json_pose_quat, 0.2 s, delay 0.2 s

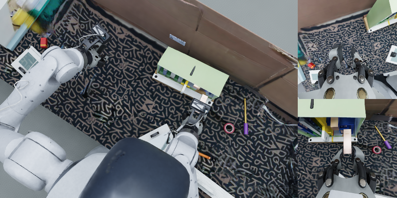R 410 -77 138, 77 6 -64, 8 -100 0, 24. L 398 346 218, 60 -16 -79, -26 -97 0, 21. Camera 185 14 1272, 14 9 -99, 53 -85 0
{"right": {"position": [0.410, -0.077, 0.138], "rotation": [0.017, -0.904, -0.038, -0.426], "gripper": 0.024}, "left": {"position": [0.398, 0.346, 0.218], "rotation": [0.043, 0.937, -0.125, 0.325], "gripper": 0.021}}

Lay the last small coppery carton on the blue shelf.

{"right": {"position": [0.420, -0.076, 0.138], "rotation": [0.016, -0.904, -0.036, -0.427], "gripper": 0.000}, "left": {"rotation": [0.043, 0.936, -0.125, 0.325], "gripper": 0.022}}
